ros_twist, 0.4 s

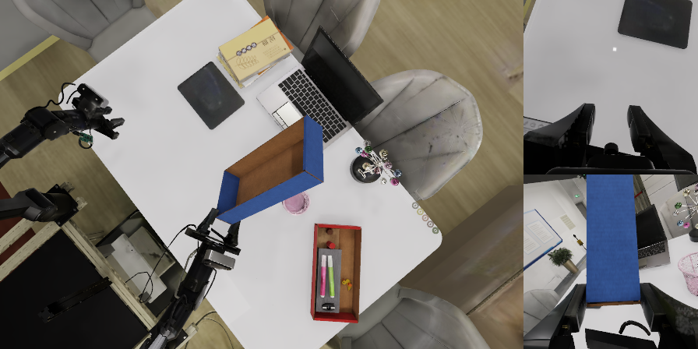R 429 -115 240, 89 44 -11, 32 -78 -54, 55. L 353 342 151, 46 6 -89, 15 -99 2, 35. Camera 533 -142 1063, 6 7 -100, 77 -64 0

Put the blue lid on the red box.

right_twist: {linear: {x: 0.075, y: -0.205, z: 0.020}, angular: {x: -1.01, y: -0.33, z: -0.23}}
right_gripper: {position: 0.049}
left_twist: {linear: {x: -0.001, y: 0.000, z: 0.000}, angular: {x: -0.01, y: 0.00, z: 0.00}}
left_gripper: {position: 0.035}
